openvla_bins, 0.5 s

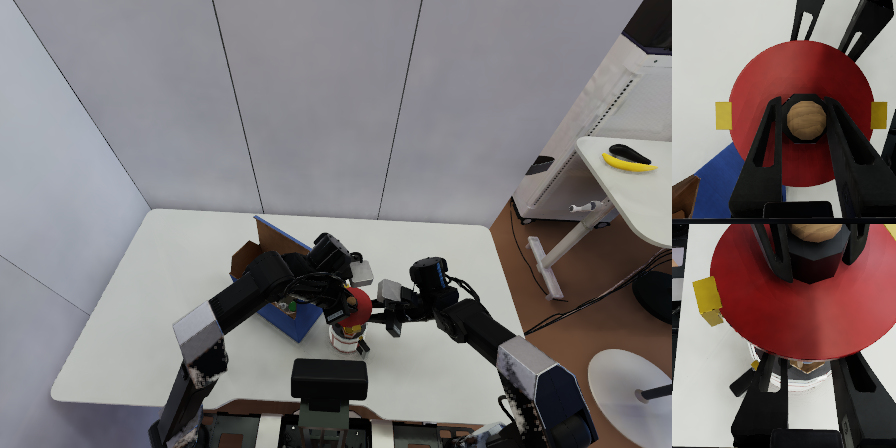R 64 201 720, -87 20 45, 14 -78 61, 25. L 34 173 688, 57 40 72, 23 77 -60, 28. Camera 853, 3 -62 -78

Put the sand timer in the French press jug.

127 135 137 128 128 128 37 128 128 128 128 128 128 46
